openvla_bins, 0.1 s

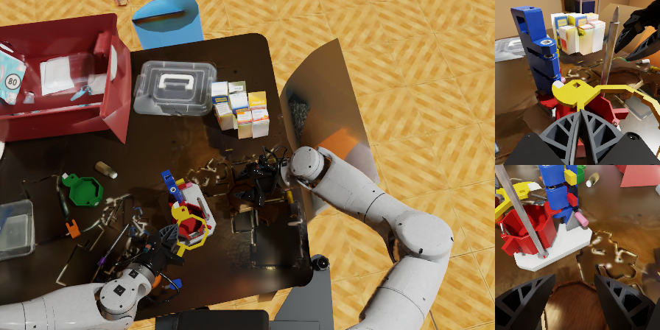R -21 64 1151, -75 22 62, 7 -91 41, 43. L -197 172 1086, 35 -55 75, 92 37 -16, 8. Camera 1194, -1 -38 -92

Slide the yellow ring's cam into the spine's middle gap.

128 128 128 128 128 128 121 128 127 128 128 128 128 0
